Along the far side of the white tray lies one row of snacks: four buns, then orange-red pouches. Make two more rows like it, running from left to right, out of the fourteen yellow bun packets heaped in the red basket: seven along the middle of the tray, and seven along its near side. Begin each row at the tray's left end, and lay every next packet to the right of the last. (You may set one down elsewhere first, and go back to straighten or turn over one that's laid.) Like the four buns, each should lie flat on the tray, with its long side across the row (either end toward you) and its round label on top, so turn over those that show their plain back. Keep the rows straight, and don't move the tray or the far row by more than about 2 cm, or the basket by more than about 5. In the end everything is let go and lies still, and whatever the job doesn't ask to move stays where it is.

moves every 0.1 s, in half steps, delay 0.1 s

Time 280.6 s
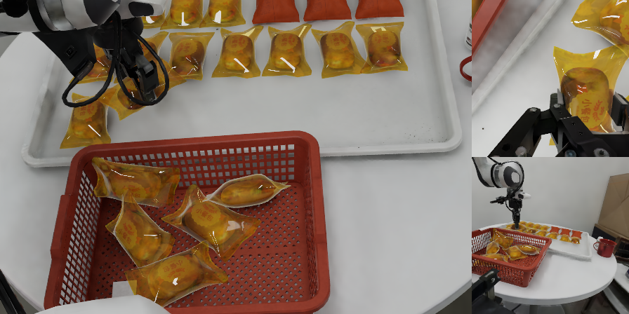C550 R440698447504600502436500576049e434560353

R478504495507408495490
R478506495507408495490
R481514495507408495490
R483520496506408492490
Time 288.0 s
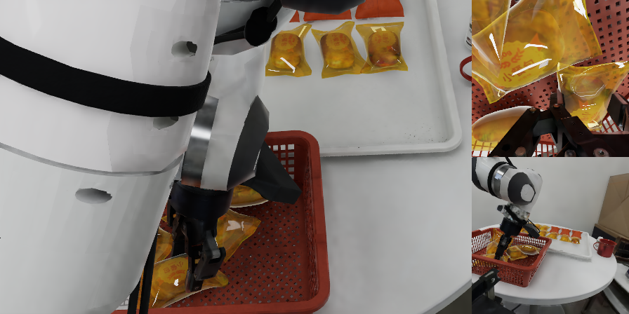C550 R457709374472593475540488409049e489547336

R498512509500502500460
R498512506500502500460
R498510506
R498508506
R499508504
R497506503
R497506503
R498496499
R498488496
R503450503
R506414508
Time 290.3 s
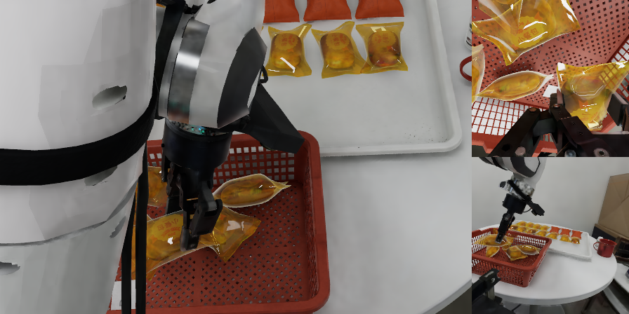C550 R459688376472593476539488409049e484533323

R499500504
R499500504
R499500504
R499502504
R500502503
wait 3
R499480520499514494490
R498458540501528490490
R496442570500554482490
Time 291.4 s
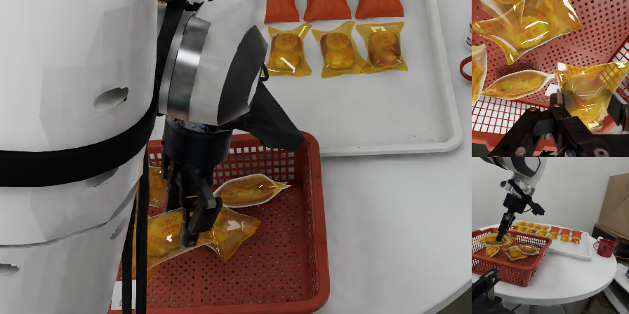C550 R459688377471593477537488408049e483533322

R495430590499572473490
R495434603499584470490
R494444610499590470490
R495462615500594474490
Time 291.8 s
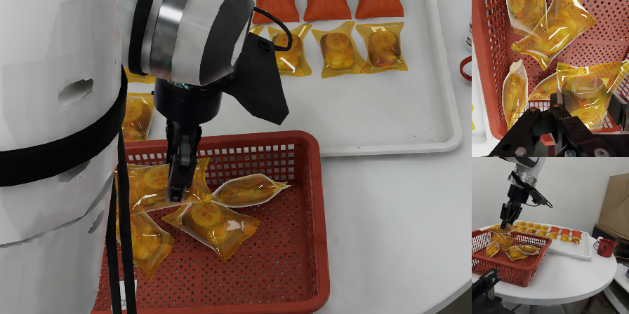C550 R458680391473595485504485401049e479531322

R498476621504598477490
R499492624505598481490
R499502624507598485490
R496518624509598489490
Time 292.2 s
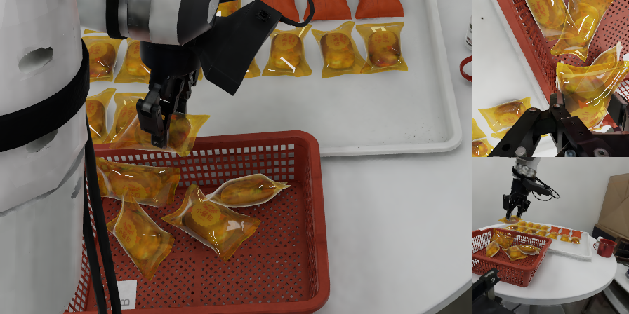C550 R457675408480598496458488410049e472530326

R494532625509600492490
R496552621511600496490
R495566618511600499490
R497584607512596502490
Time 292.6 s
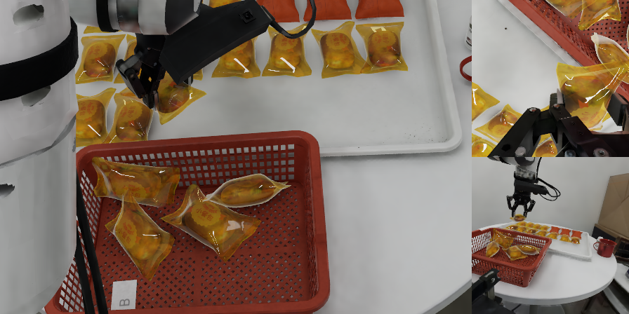C550 R456677424485598509420493440049e468535333

R498594600512594505490
R499608592513588506490
R498618590515584507490
R499616570512560505490
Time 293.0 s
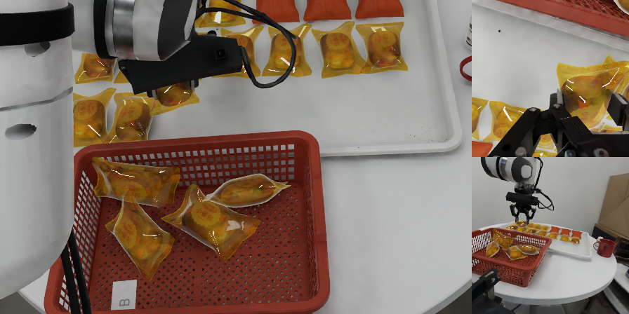C550 R455689437489597519402492481049e463545345

R502610551509536502490
R505586535506520499490
R510562526506512499490
R509538520504508498490
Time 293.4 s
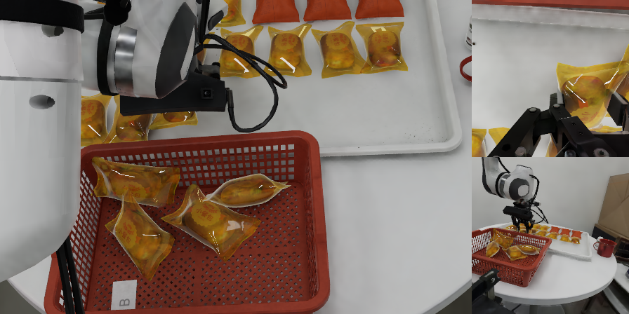C550 R454703443490597523400491498049e460557353

R507524516505508497490
R505514512504506498516
R504510508504506498516
R502508507504506498516
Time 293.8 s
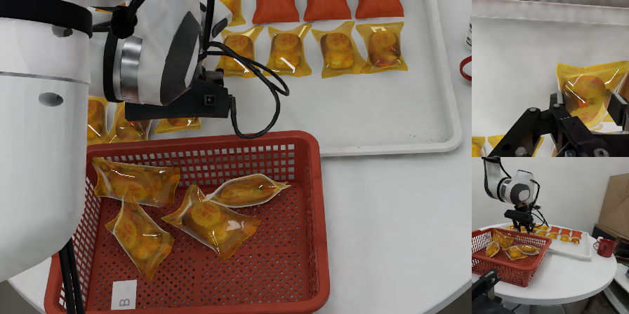C550 R454707444490597524400491499052e460561355

R503508505504506498511
R502508504504506498500
R502508504504506498500
R503508503
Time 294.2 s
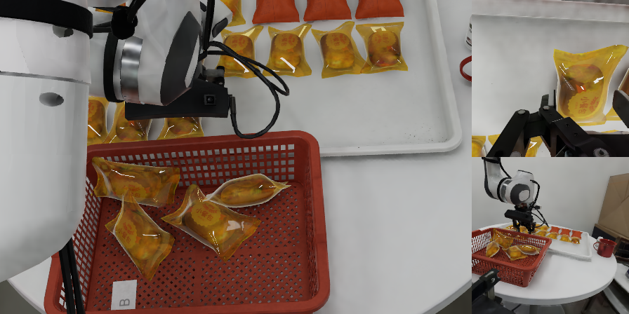C550 R454707445491597524400490500065e460561355

R502506501
hold
hold
hold
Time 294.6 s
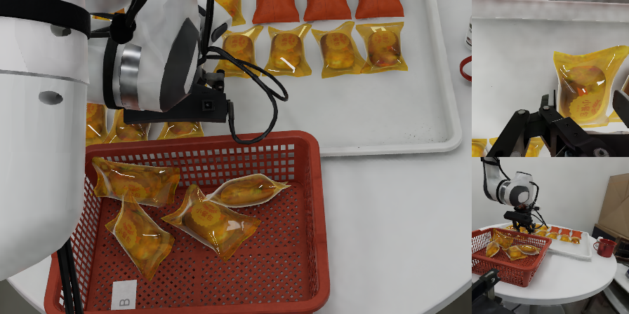C550 R454708445492596526400491501065e460562356

hold
R502486486
R502476473
R501448464498496499500
R499420455497494497500
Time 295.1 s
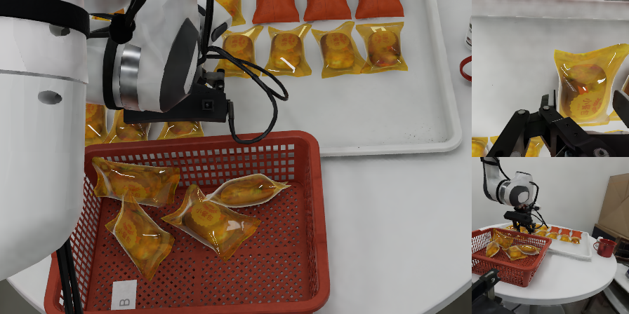C550 R454707445492596527400491502065e459561355

R494388432498484493509
R487368409496474489509
R479374368493460484507
R475386336489450478500
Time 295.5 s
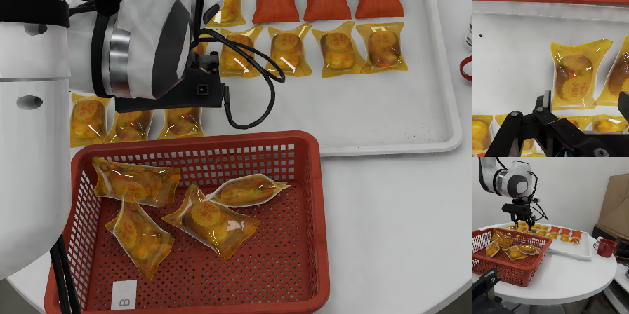C550 R453696442493596528400494496074e458551350

R471416310487446479500
R470440295487444479500
R471464291487444479500
R471478294491444480500
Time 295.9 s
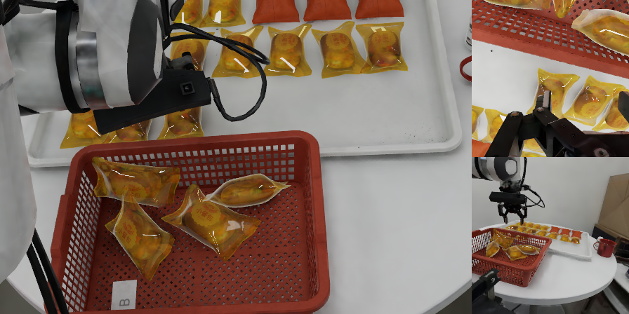C550 R448686421497597523404503473074e453537338

R471496304493444481500
R469510315493446484500
R477530356493456486500
R484546398495464491500
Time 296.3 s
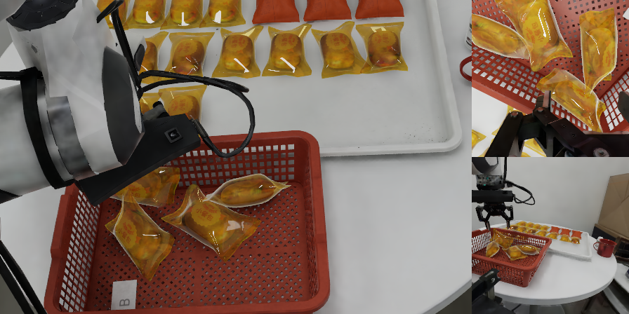C550 R444688395502598518413510451074e446531330

R495534441498476493500
R503524469498484496500
R506514484500488497500
R506504489498490499500
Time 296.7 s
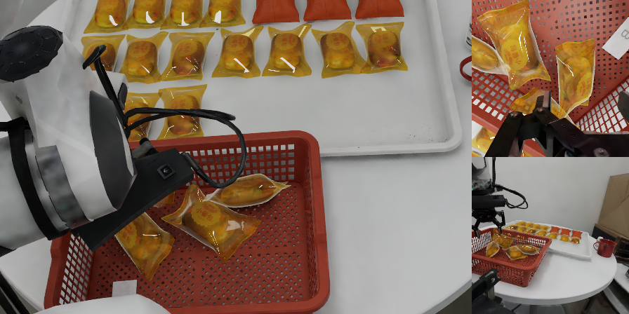C550 R442692387503598517418512444074e441532331

R505500491498490499500
R502500491498490499500
R502500491500492500500
R502500491
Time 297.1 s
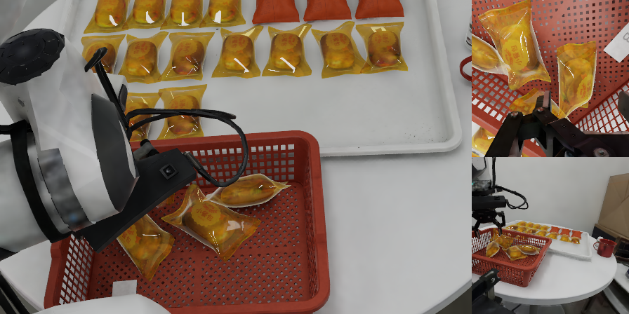C550 R442693386503598517420513441074e441532332

R502500491
R502498494
hold
hold
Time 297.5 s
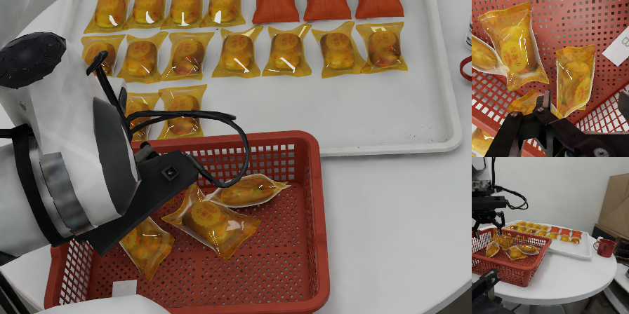C550 R443693385503598517421513440074e441532332

hold
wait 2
R497498500
hold
hold
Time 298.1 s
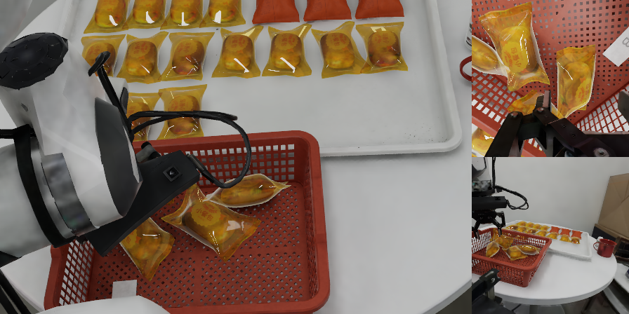C550 R443693385503598517421513440074e442532332

hold
R497518516483500504500
R496536530466500506500
R501562537468500504500
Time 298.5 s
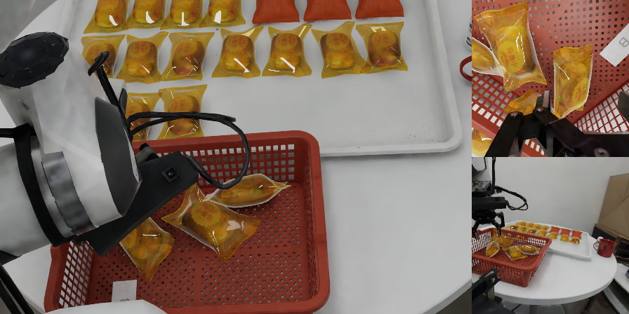C550 R441694385501599514421509439074e444533333

R508582543477502502500
R504600527486500501500
R492614509489498501500
R489598504492498501500
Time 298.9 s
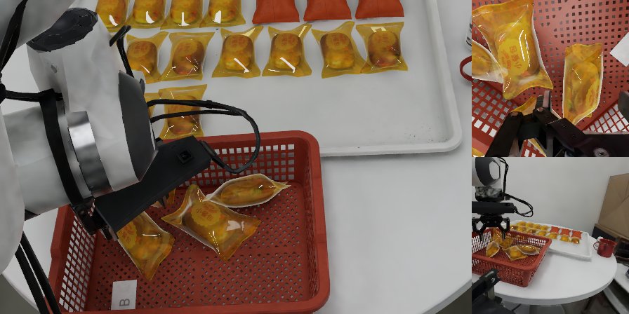C550 R443700389499600504421502439074e451537338

R490576509
R492550509498500499460
R495532509498500499460
R495522506498500499460
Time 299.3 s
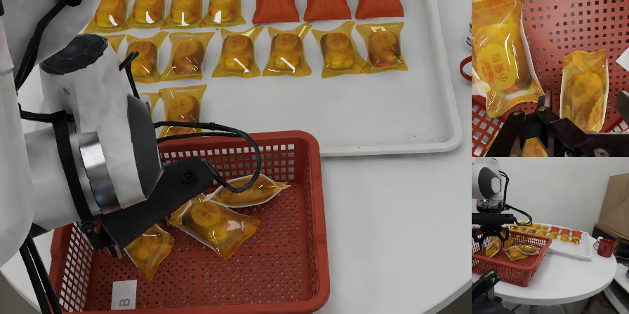C550 R442709388499600502421500439067e451544345

R496516505498500499460
R495516503498500499460
R496514502498500499460
R497514500498500499460
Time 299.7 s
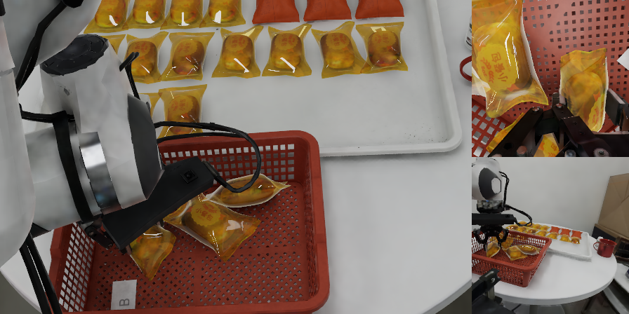C550 R442709389499600502421500439045e451544345

R496512499498500499460
R496512499
R497510497
R497510497
R497508495
R496496492
R497482487
R498448490
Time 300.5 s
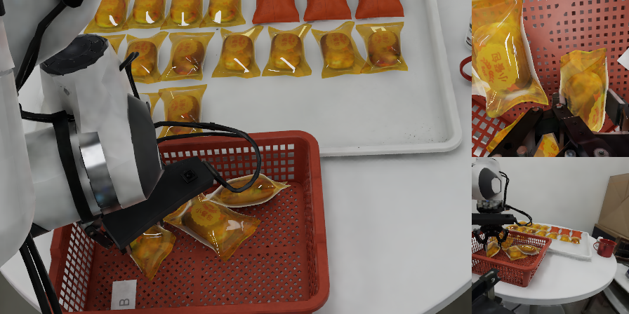C550 R442709389499600502421500439045e451543344

R498414493
R499384494
R502366494
R505396488
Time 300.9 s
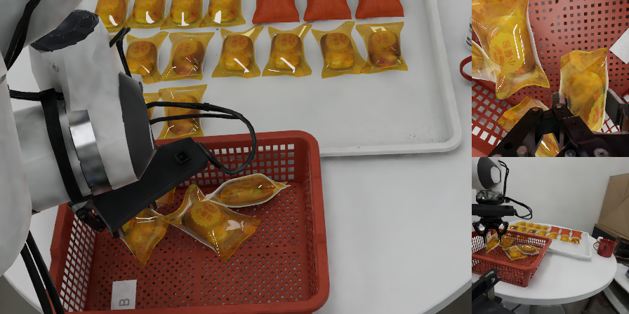C550 R442699391498600503421500438045e452537338

R504434483
R501472477
R495498478493502499490
R494506485
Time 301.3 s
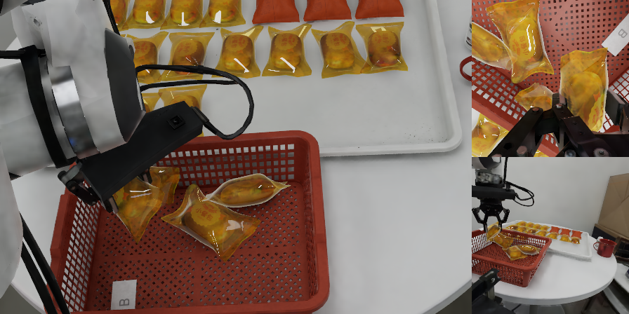C550 R443688390499600503422501438045e454529328

R495506496
R497504503
R498502506
R496502507
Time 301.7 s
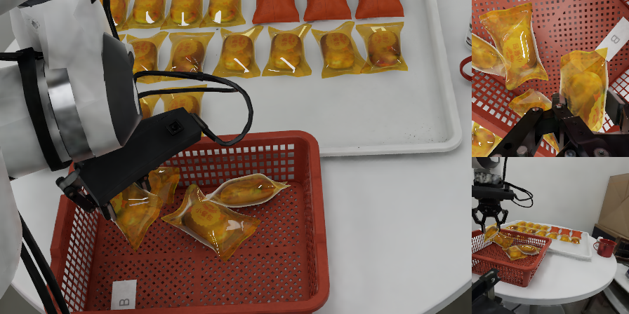C550 R442688388499600501421500439045e454529328

R496502507
R498502509
R499502507
R502502507
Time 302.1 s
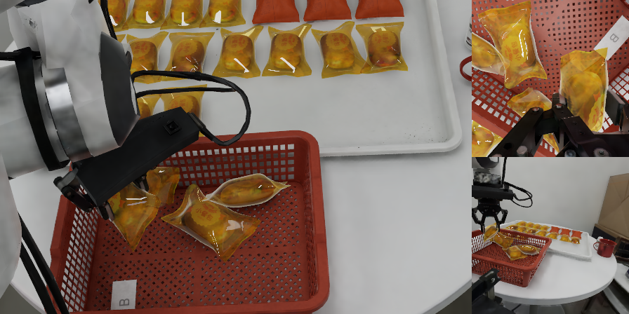C550 R442688388499600501421500438045e453529328

R503504505
R503504503
R502504501
R500504500
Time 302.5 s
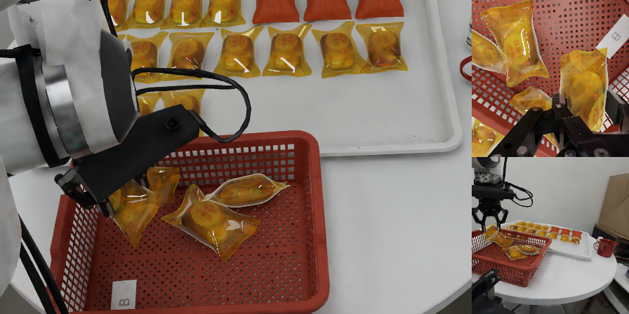C550 R442688389499600501421500439045e453529328

hold
hold
hold
hold
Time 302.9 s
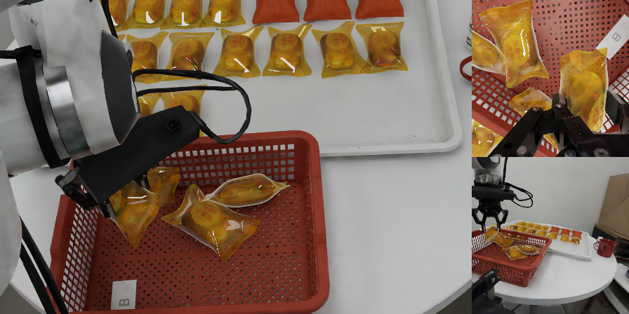C550 R442688389499600501421500439045e454529328

hold
R512476517502506504490
R520450535502512510490
R545432571499522520490
R567416600498530527490
R587426627497536531490
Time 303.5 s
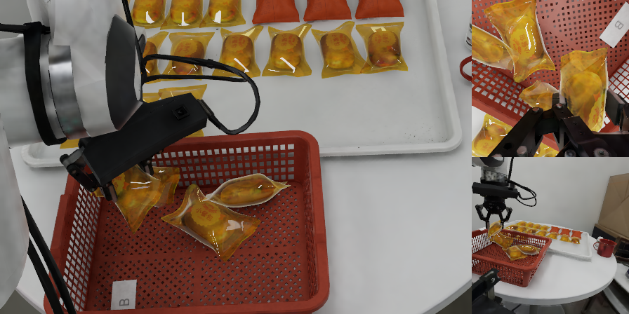C550 R444684395494600501416495445045e457529327

R593442642496538536490
R587468643495536537490
R577492645492536538490
R575520651490538541490
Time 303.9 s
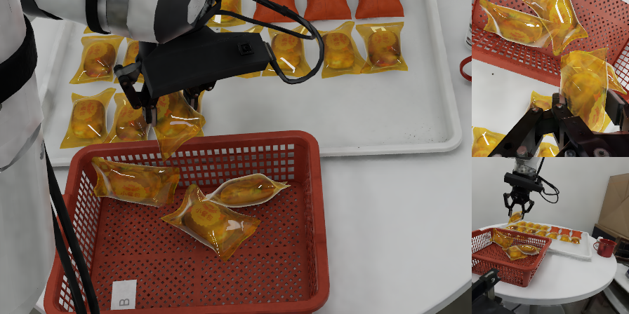C550 R459674414479598502409481464045e467531328

R574538658487540544490
R569576646484542547490
R563610633482544547490
R546644601481542542490
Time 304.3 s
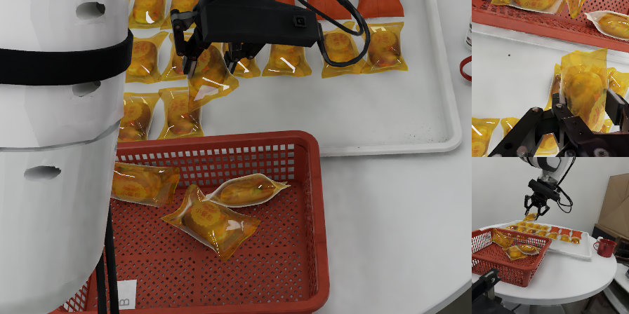C550 R469677433460592501410461483045e478544339

R530664577481538536490
R509648552487526525490
R496620539493516515490
R494578529496510507490
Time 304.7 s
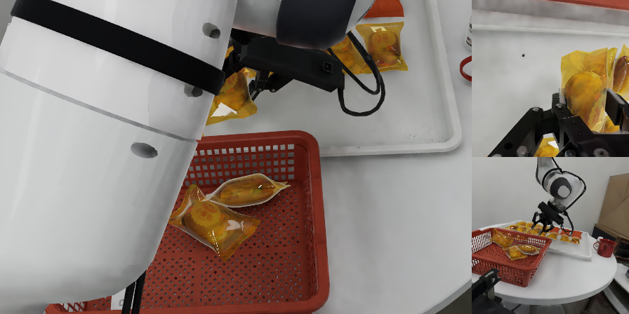C550 R473699441446584501416446500045e487567350

R495544527499508504490
R499520523499508502490
R502510520500506500490
R504504514500506500517
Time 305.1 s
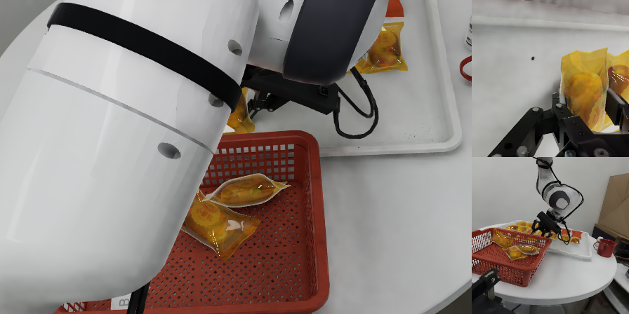C550 R471708443444583501417444501045e488576353

R507502511500506500517
R508500509500506500517
R508500506499506502512
R508500506499506502500
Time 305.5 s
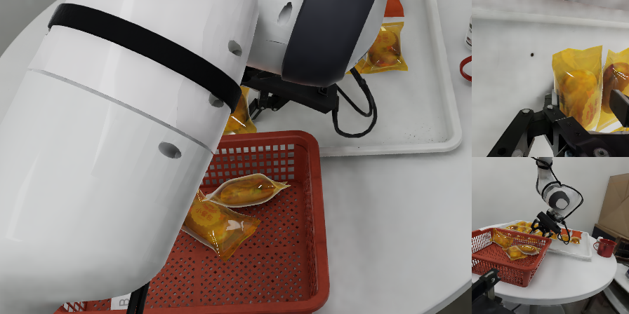C550 R471708443444583501417444501061e488577353

R506502505499506502500
R506502502
R504500501
hold
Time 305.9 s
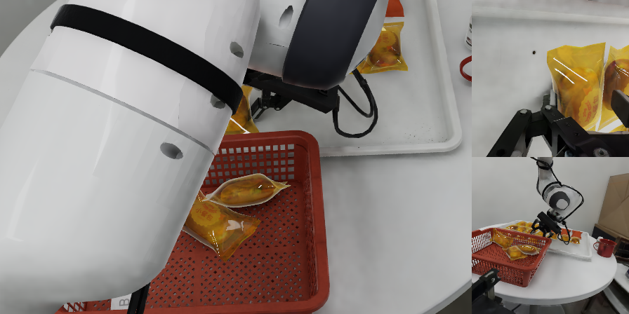C550 R472708444444583502417444503062e488578353

hold
hold
hold
R499490486
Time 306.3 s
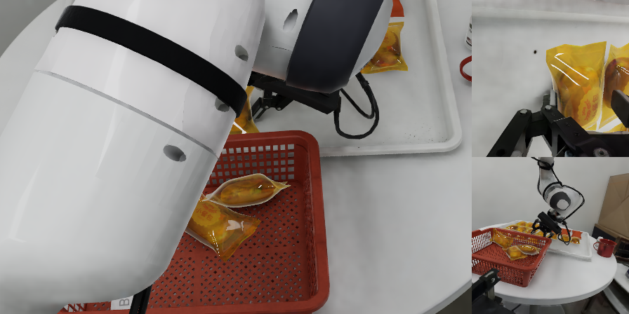C550 R472708444444583503417444504062e489578353

R500478474
R505448473500502497500
R511420471
R513382469498510493526
R511358465495516491526
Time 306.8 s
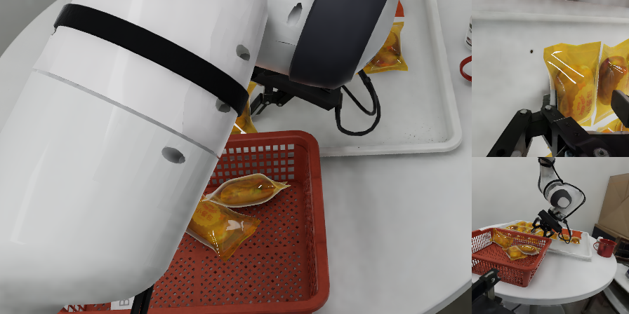C550 R473704444443582504418443505064e489574351

R505356429493524486523
R502366395490532484514
R502400348490538481505
R504430311490542481500
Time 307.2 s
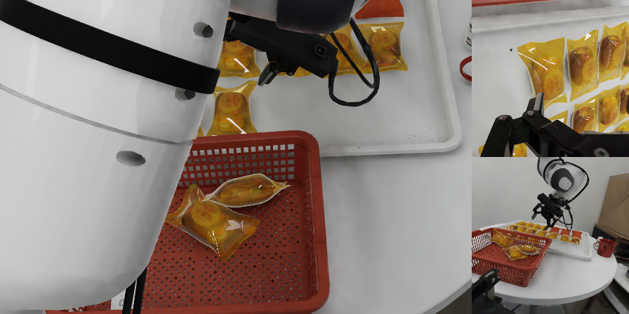C550 R474686441447584509417446516088e487557344

R506458292491540482500
R508474291493536481500
R509484289494536482500
R509490289497536482500
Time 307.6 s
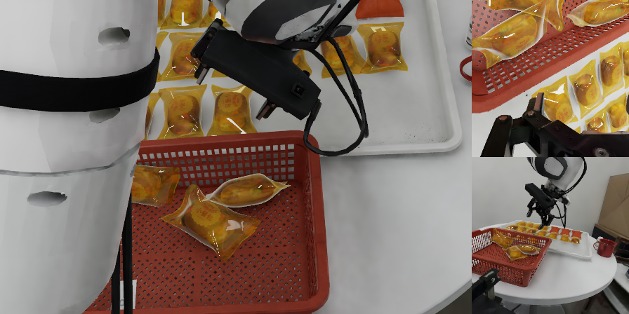C550 R475681420454587515420452535088e482540332

R509516305498536483500
R512540317500536482500
R504562370498526483500
R498578418499516486500
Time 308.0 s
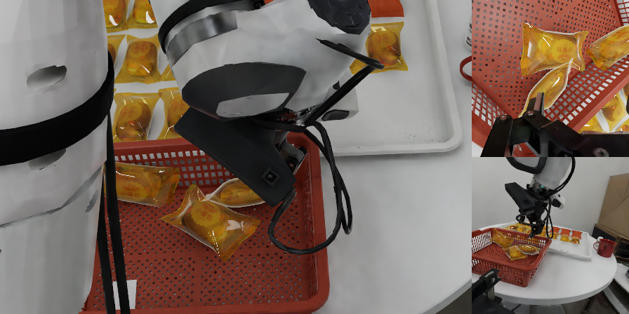C550 R475685396462589524428455553088e480532324

R498558459499504489500
R501540480501500493500
R508520491499498494500
R514506496502496494500
